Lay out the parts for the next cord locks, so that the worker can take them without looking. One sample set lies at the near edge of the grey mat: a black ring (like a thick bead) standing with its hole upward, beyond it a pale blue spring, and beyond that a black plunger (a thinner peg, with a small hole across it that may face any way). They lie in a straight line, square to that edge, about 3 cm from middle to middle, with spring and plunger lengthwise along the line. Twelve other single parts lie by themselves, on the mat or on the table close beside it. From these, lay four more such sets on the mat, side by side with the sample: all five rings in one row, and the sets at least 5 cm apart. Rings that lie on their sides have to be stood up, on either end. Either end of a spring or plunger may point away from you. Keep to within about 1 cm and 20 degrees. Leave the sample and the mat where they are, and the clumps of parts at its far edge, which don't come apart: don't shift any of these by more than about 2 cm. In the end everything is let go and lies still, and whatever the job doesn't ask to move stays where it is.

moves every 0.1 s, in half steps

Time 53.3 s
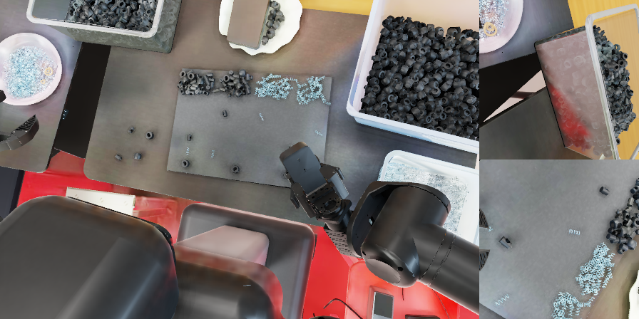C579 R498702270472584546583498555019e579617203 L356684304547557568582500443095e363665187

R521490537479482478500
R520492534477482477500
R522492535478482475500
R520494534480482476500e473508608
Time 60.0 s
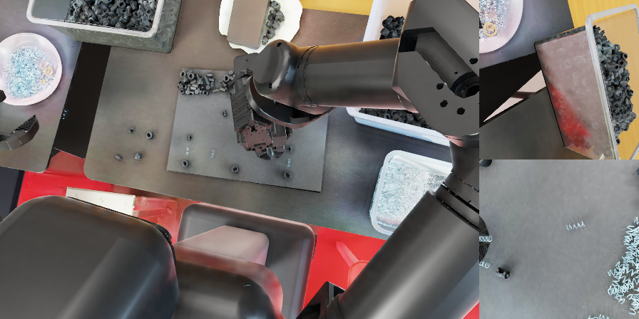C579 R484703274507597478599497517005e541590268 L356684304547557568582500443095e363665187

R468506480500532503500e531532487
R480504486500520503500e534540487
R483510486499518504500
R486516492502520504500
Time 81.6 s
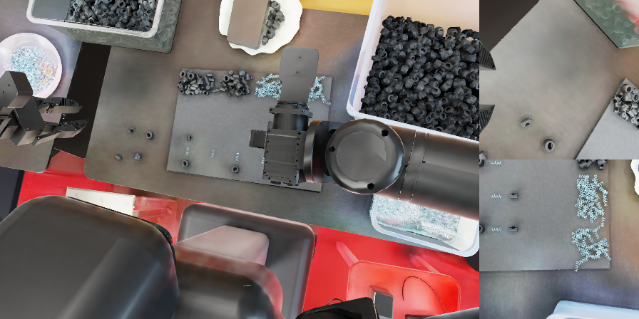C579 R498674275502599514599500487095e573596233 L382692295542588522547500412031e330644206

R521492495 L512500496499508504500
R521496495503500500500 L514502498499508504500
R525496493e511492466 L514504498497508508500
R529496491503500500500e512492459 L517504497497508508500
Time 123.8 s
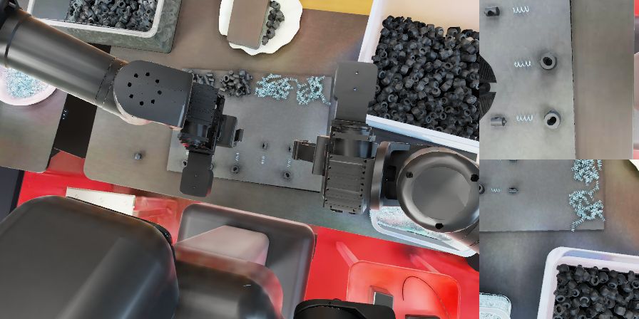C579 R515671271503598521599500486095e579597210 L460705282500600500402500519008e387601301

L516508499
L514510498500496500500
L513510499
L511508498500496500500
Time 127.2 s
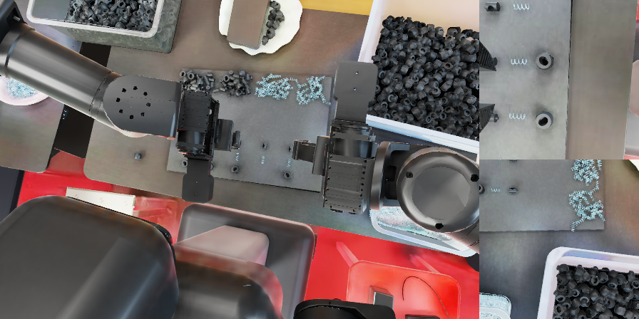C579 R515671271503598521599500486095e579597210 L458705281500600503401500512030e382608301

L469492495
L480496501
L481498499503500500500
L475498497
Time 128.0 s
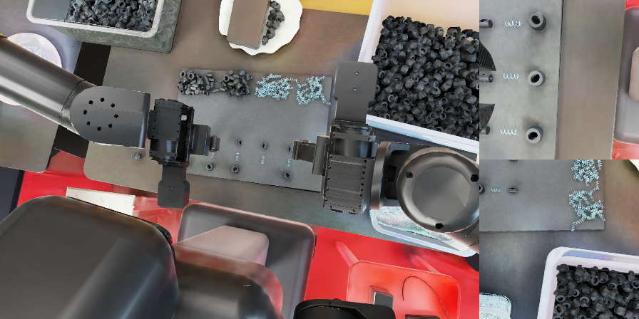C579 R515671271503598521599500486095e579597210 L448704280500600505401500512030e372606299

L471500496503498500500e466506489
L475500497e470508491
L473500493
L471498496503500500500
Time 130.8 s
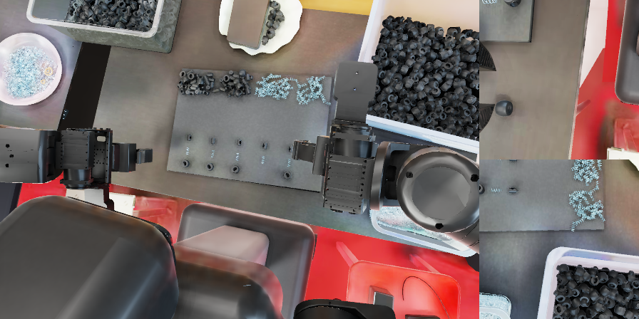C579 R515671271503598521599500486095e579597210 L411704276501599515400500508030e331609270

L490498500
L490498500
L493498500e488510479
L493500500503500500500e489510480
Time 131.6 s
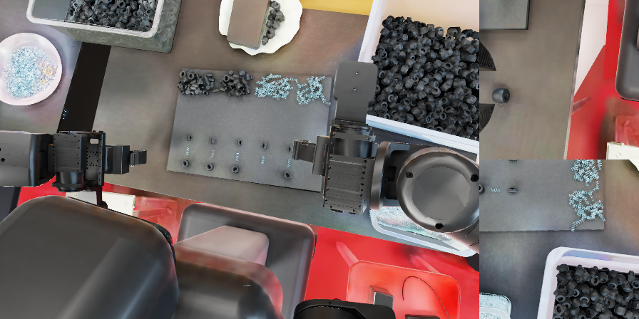C579 R515671271503598521599500486095e579597210 L407704275501599516400500508030e327611263

L492502501503498500500
L492504501
L491504499
L492504497
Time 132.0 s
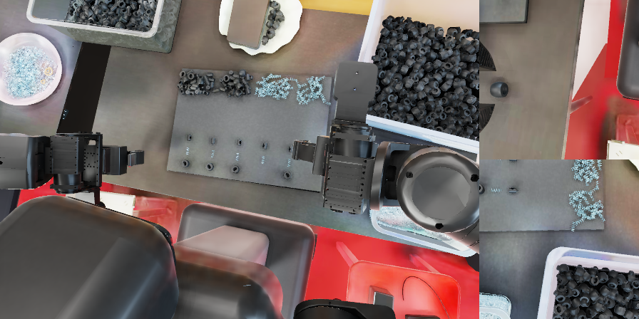C579 R515671271503598521599500486095e579597210 L406705275501599517400500508030e325611260

L494502501
hold
hold
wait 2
L498512499
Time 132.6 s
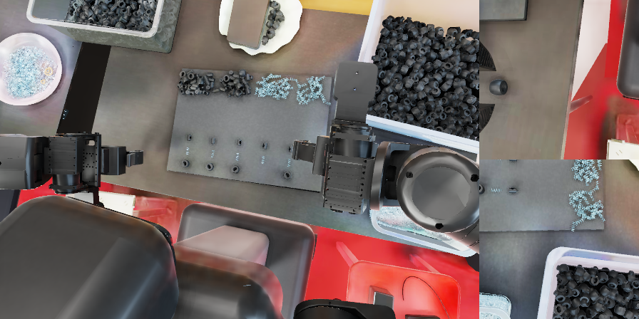C579 R515671271503598521599500486095e579597210 L405705275501598517400500507030e325612259

L499522494
L497528490
L499522492
L499520494
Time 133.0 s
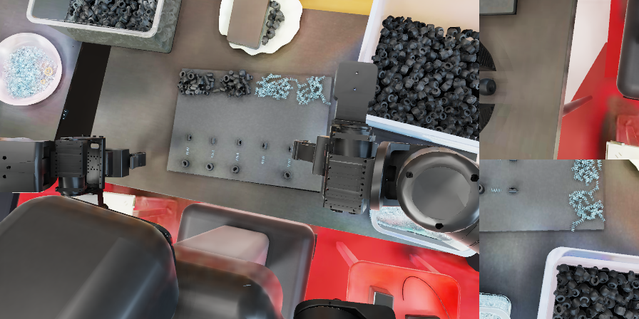C579 R515671271503598521599500486095e579597210 L405709275501598517400500507030e326612261

L500520497
L500514497500498500500
L500508497
L500506497
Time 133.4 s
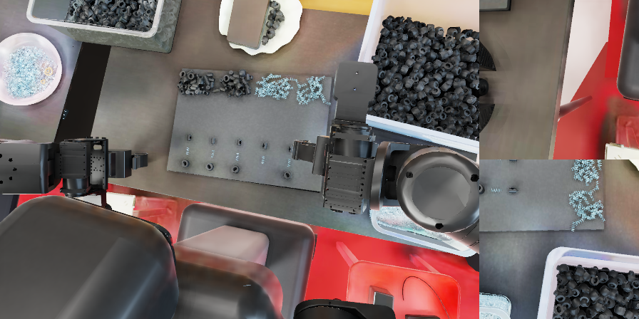C579 R515671271503598521599500486095e579597210 L405712274501598518400500506030e327613262

L500504497500500500494
L500502500500500500494
L501502498500500500488
L501502498500500500488
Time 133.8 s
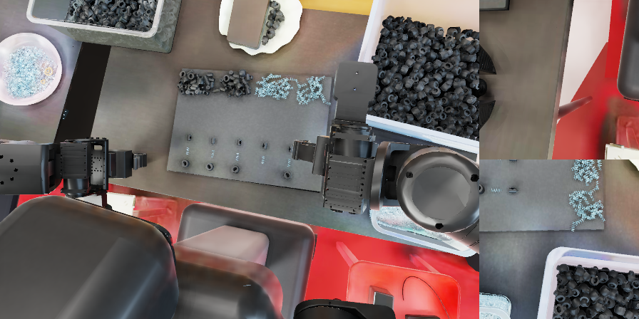C579 R515671271503598521599500486095e579597210 L405713274501598518400500506024e327613263

L498500499500500500488
L500500500500500500490
L500500500500500500491
L500500500500500500492
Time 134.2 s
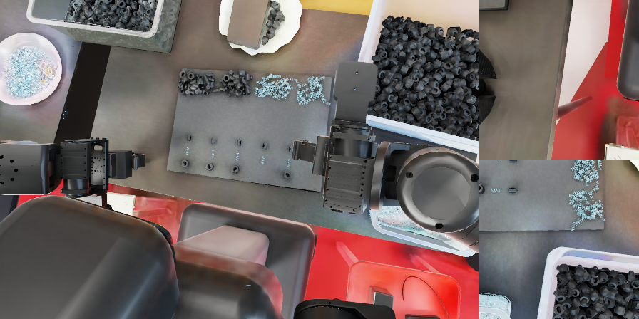C579 R515671271503598521599500486095e579597210 L405713274501598518400500506015e327613263

L500500500500500500495
L500500500500500500504
L500488500
L500476500
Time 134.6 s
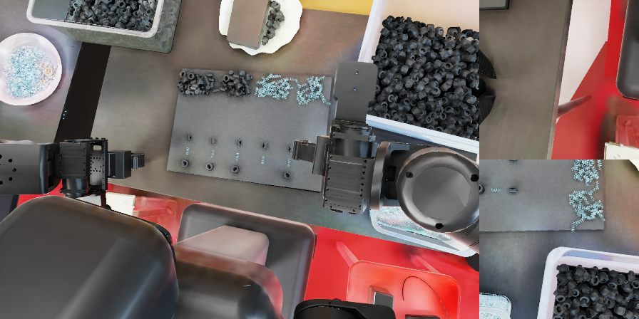C579 R515671271503598521599500486095e579597210 L405711274501598518400500506015e326613262

L502470501
L503470502
L503470502
L503470502
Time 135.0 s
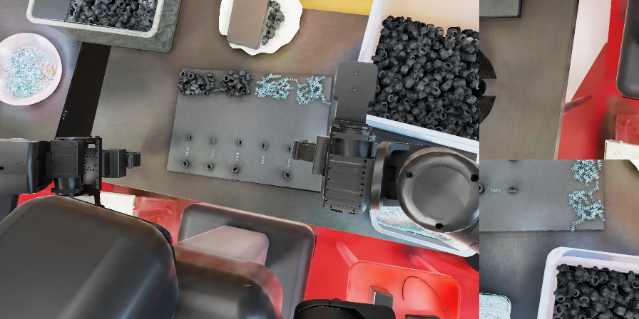C579 R515671271503598521599500486095e579597210 L405706274501598517400500506015e325612258

L502482501
L502492501
hold
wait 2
L514498498494496501500
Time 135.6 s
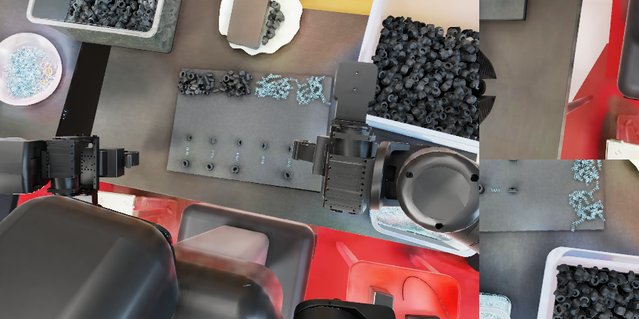C579 R515671271503598521599500486095e579597210 L405704274501598518400500506015e324612257

L525498496490492500500
L528498498490492500500
L528500498487492501500
L530500499487492501500
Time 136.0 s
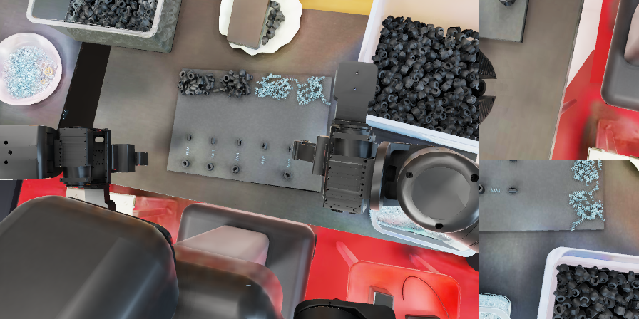C579 R515671271503598521599500486095e579597210 L411704273500600508400500499015e331610269

L529500501490492500500
L530500499490490500500e526506533
L530500499488490499500e524510529
L527500500490492498500
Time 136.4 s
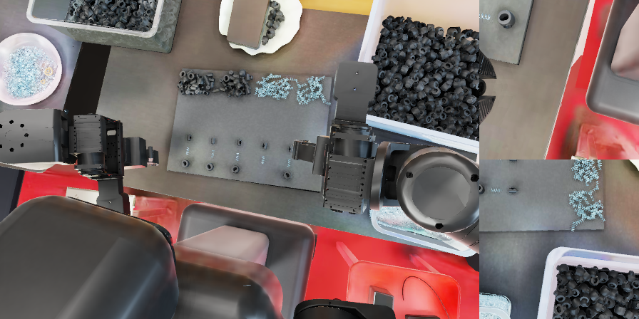C579 R515671271503598521599500486095e579597210 L417704272500600499400500493015e337610276

L529500501490490498500
L530500499488490499500
L529500501488490499500
L529500501490490498500
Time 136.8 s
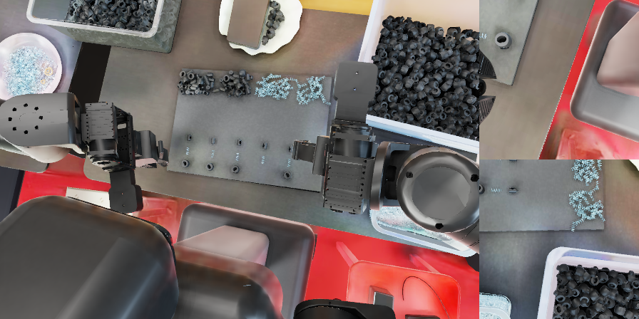C579 R515671271503598521599500486095e579597210 L422703271501600491401500486015e341610281

L529502501491492499500
L528502498490492498500
L530500499490490498500
L529500501490488498500
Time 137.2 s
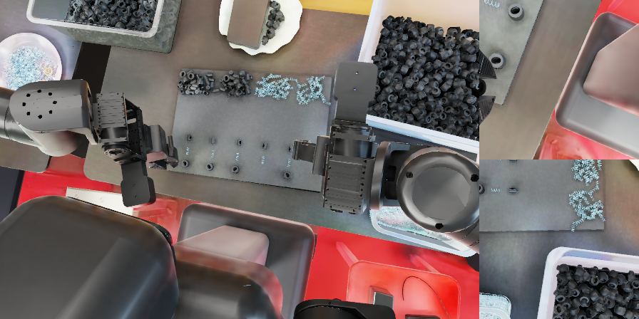C579 R515671271503598521599500486095e579597210 L428703270503598483402500479015e345612285

L532500500488490496500e515518510
L527500500490492498500
L528500498490490498500
L530500496488490496500
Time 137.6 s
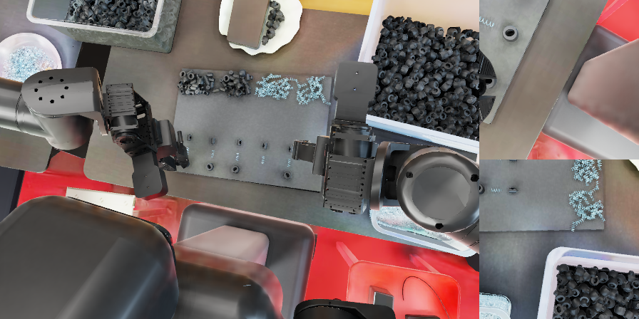C579 R515671271503598521599500486095e579597210 L434703269507597475404500473015e348614287

L530502499488490496500
L530502499490490498500
L527500500491490496500
L527500500491490496500
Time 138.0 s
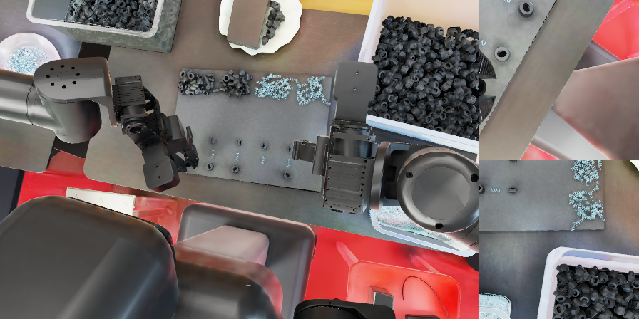C579 R515671271503598521599500486095e579597210 L439703269511594468406500466015e351616288

L530500499489490495500
L531500497489490495500
L531502497489490495500
L528502498491492496500e509524501
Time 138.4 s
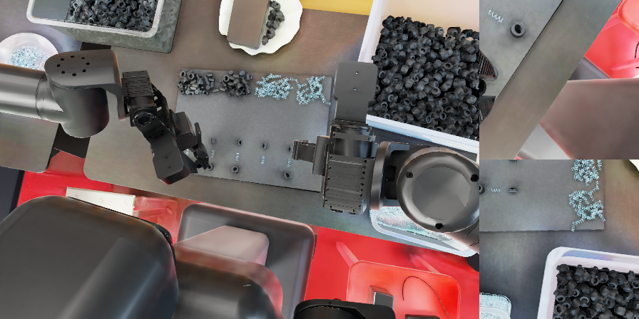C579 R515671271503598521599500486095e579597210 L445703268517591462408500460015e353619289

L527500500491490496500e507526500
L530500496489490495500
L531502497487490494500
L530502496487490494500
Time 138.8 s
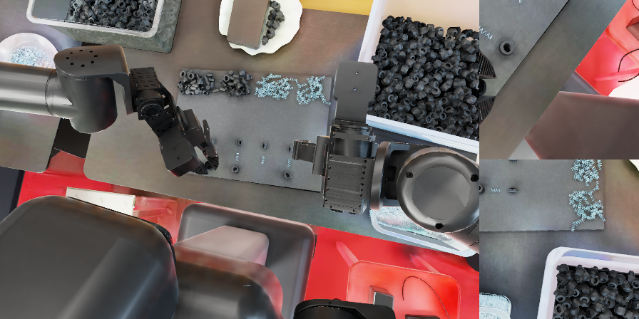C579 R515671271503598521599500486095e579597210 L451703267522587457411500455015e355622289

L526502498491490496500
L527500497491490496500
L531500497489490495500
L531500497490490493500
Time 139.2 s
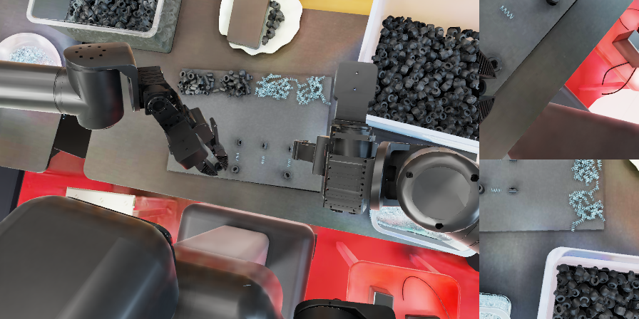C579 R515671271503598521599500486095e579597210 L456702266528583452414499449015e356625290

L531500497490490493500
L527500497490490493500
L526502498490490493500
L527502497490490493500
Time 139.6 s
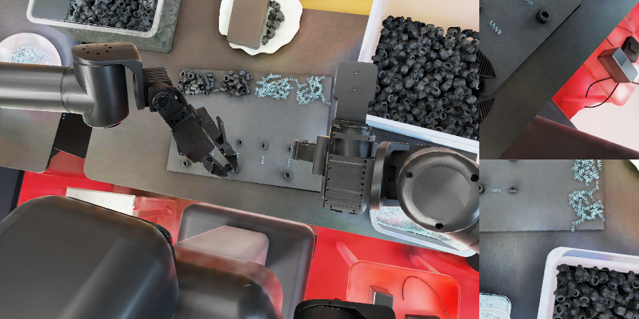C579 R515671271503598521599500486095e579597210 L462702265537577448419500442015e357629289

L531502497490490493500
L532500496490490493500e507530493
L527500497490492493500e504530491
L526502494490490493500
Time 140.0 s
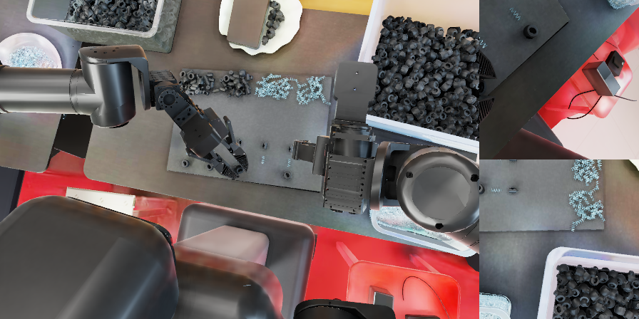C579 R515671271503598521599500486095e579597210 L468702265544572446422500437015e359633288

L527502497490490493500
L527502497490492493500
L526504498493492493500
L522504496495492494500
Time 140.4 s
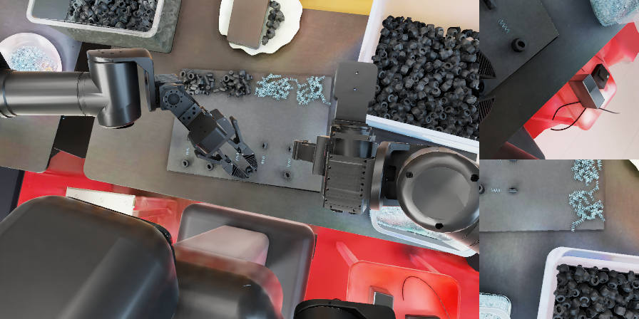C579 R515671271503598521599500486095e579597210 L473702264551566445426500432015e360637287

L520502497493492495500
L517504497493494495500
L513510499493494495500
L511512498495494497500
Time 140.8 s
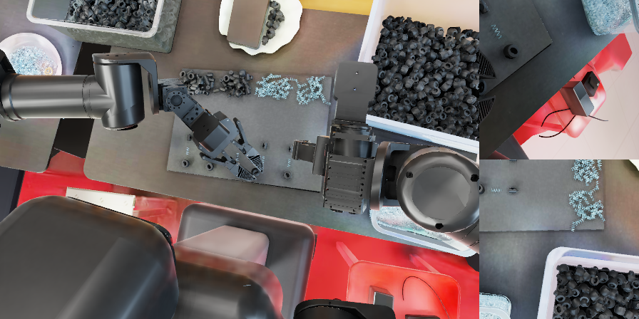C579 R515671271503598521599500486095e579597210 L476703263555562444429500430015e360639286

L510510500495494497500
L511508498496496495500
L510510500498496496500
L508508499497496498500
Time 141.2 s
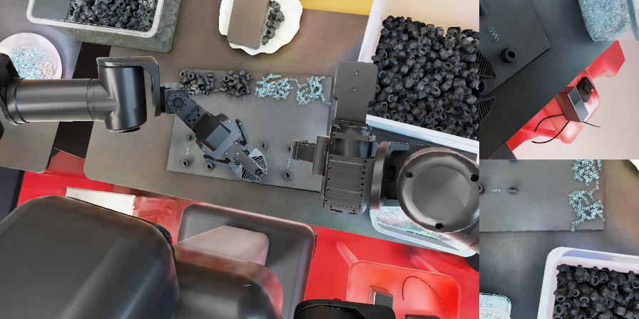C579 R515671271503598521599500486095e579597210 L478704263558559445431500427015e360641285

L507508500497496498500
L507506500497496498500
L506506499497496498500
L504508501
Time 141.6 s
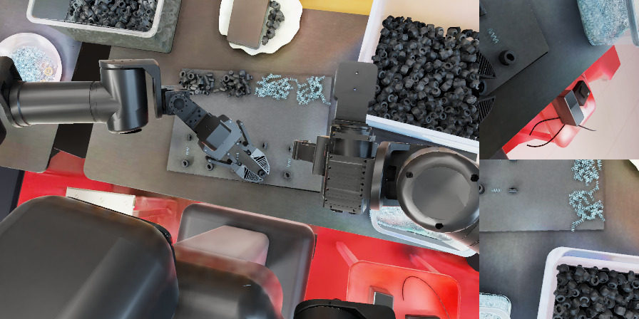C579 R515671271503598521599500486095e579597210 L479706263561557445433500426015e361643284

L502510501
L502510501
L500512500e500514490
L500512500e500514490
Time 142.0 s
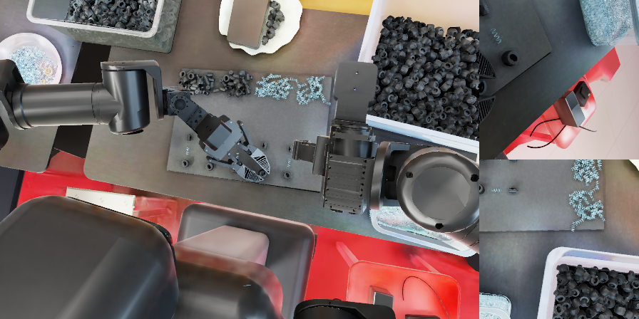C579 R515671271503598521599500486095e579597210 L479707263561557445433500426015e361644283

L501508498
L502508501
L502506501498500499514
L500504500498500499512
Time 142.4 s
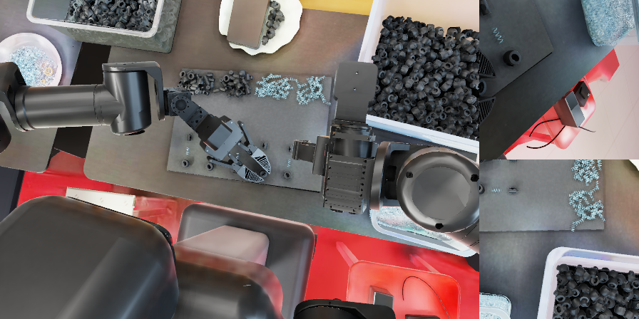C579 R515671271503598521599500486095e579597210 L480708263562556445433500425020e361645283

L500502500500500500509
hold
hold
hold
L500490500502498501500
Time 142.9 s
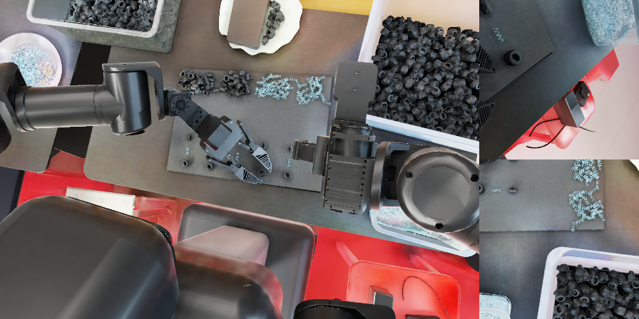C579 R515671271503598521599500486095e579597210 L479708263561556445434499425026e361645283

L500478500503498502500
L500468500503498502500
L502478501
L499480502505498506500
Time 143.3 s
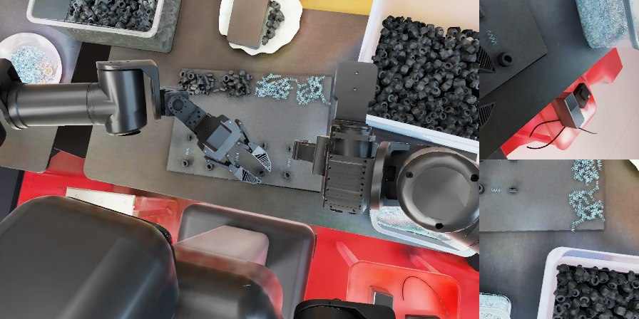C579 R515671271503598521599500486095e579597210 L479704263561559447435499424026e360642284

L495476504509496511500
L495466504512498511500
L493468503512496511500
L496472502510496510500
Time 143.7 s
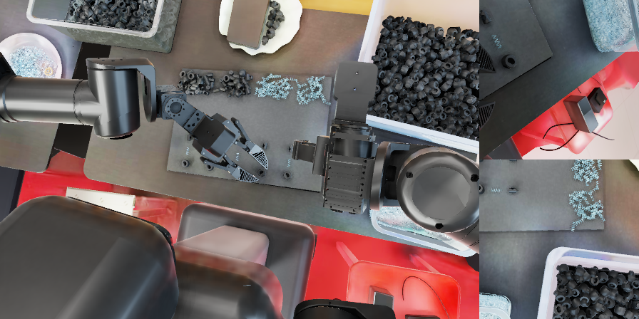C579 R515671271503598521599500486095e579597210 L478700264557567453437499422026e360638286

L490474503509498511540
L485476507511496512540e503486510
L485474507512496511540e504486508
L485474504511496512540
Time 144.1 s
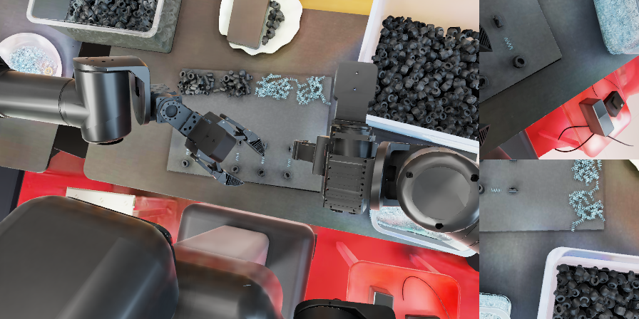C579 R515671271503598521599500486095e579597210 L474695265551576461440499420068e360634288

L489480505508498510531
L488482506509498509521
L479486509511496512509
L479482509512496514500
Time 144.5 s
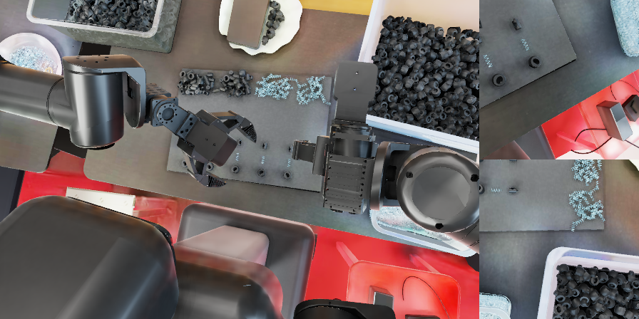C579 R515671271503598521599500486095e579597210 L471692267545583467442499418095e362631291

L480482511511496512500
L485486507509498509500
L484488508508498510500
L480486508508496513500
